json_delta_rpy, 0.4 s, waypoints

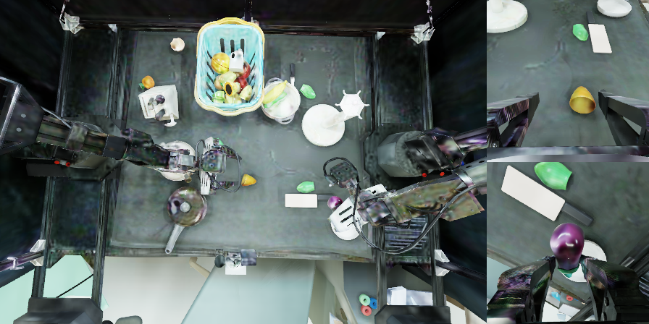R -164 -272 98, -12 2 -99, 51 -86 -8, 27. L -58 21 79, -6 -86 -50, -100 3 8, 61. Camera -101 7 717, 10 -1 -99, 3 -100 1

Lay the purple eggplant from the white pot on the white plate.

{"right": {"position": {"x": -40.7, "y": -49.6, "z": -20.2}, "rotation": {"roll": -1.1, "pitch": -0.5, "yaw": 14.0}, "grip": 0.00}, "left": {"position": {"x": 0.0, "y": -0.1, "z": 0.1}, "rotation": {"roll": -0.1, "pitch": 0.0, "yaw": 0.0}}}
